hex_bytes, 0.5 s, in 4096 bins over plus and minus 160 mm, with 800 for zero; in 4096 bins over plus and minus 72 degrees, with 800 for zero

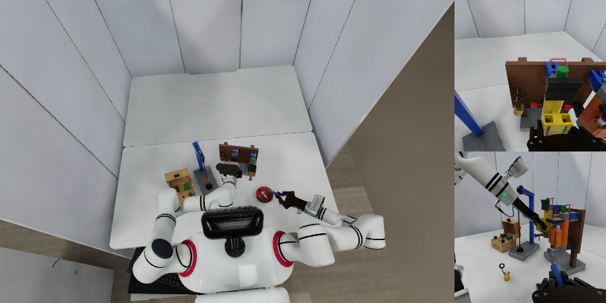R 224 1159 415, -83 26 50, 52 0 85, 12. L 11 1132 540, 11 68 72, 99 -1 -14, 42. Camera 1326, -2 87 50, 100 2 0

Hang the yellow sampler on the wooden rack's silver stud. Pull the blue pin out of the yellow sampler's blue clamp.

800800800800800800FFF79180186B7FE8127F785C
